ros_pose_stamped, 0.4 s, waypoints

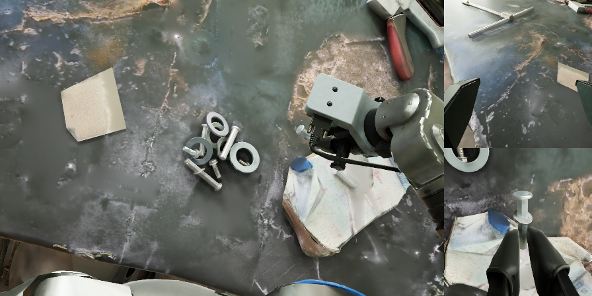R 273 -126 66, -7 11 -99, 98 -18 -9, 7. L 162 341 136, 83 -49 -28, -49 -87 4, 82. Camera 72 245 705, 21 -34 -92, 27 -88 39
right_pose: {position: {x: 0.2729, y: -0.1263, z: 0.0659}, orientation: {x: -0.767, y: -0.638, z: -0.007, w: 0.067}}
right_gripper: {position: 0.0072}
left_pose: {position: {x: 0.1619, y: 0.3407, z: 0.1359}, orientation: {x: 0.776, y: -0.193, z: 0.576, w: 0.169}}
left_gripper: {position: 0.0817}

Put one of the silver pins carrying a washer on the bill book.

right_pose: {position: {x: 0.2681, y: -0.1906, z: 0.0644}, orientation: {x: -0.765, y: -0.638, z: 0.021, w: 0.080}}
right_gripper: {position: 0.0000}
left_pose: {position: {x: 0.1619, y: 0.3405, z: 0.1361}, orientation: {x: 0.776, y: -0.193, z: 0.576, w: 0.170}}
left_gripper: {position: 0.0818}
